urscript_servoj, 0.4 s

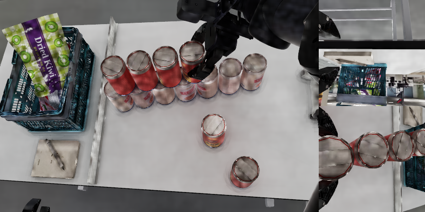R joints 81 -149 -40 -62 -68 -5 46, 549 -171 191, 3 53 -85, 100 -5 0, 75. L joints 43 35 -29 -94 126 -24 -44, 183 289 32, 95 -4 -31, 31 -2 95, 54. Camera 145 -206 866, 38 16 -91, 3 -99 -16
servoj([1.4175, -2.5951, -0.7041, -1.0895, -1.1826, -0.0948, 0.8014]) # right
rq_move(62) # right
servoj([0.7474, 0.6121, -0.5010, -1.6373, 2.1929, -0.4196, -0.7734]) # left
rq_move(117) # left

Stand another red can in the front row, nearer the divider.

servoj([1.4082, -2.5876, -0.7034, -1.0939, -1.1809, -0.0956, 0.8097]) # right
rq_move(131) # right
rq_move(114) # left
